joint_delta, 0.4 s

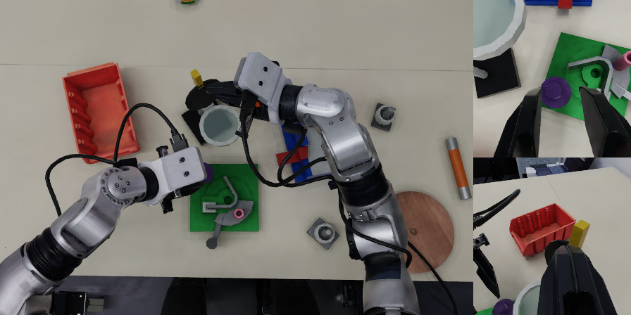R joints -71 -16 15 19 17 48 52, 382 71 222, 26 91 -32, 96 -28 -3, 0. L joints -44 71 -30 -26 -46 52 -39, 280 101 114, 27 -60 -75, -94 -33 -8, 30. Camera 146 33 851, 21 0 -98, 2 -100 0

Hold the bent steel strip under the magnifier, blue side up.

R834510345241591521419500 L271460294485679521317501
